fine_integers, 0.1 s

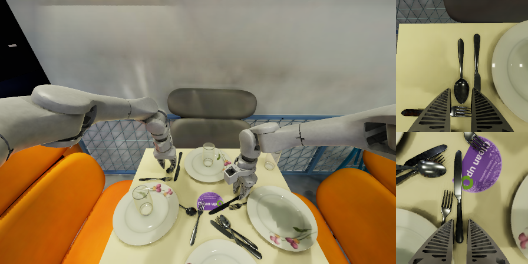R 498 -161 24, 0 0 -100, 87 48 0, 31. L 642 187 46, 20 0 -98, 1 -100 0, 46. Base. Camera 55 19 692, 81 2 -58, 2 -100 0
49785,-16138,2386,-15951,-27064,-40,3052,64219,18651,4566,31240,85,3224,4586,0,0,0

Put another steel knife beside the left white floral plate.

49682,-16109,1670,-15951,-27064,-40,3067,64579,18691,6694,31216,126,3335,4580,0,0,0
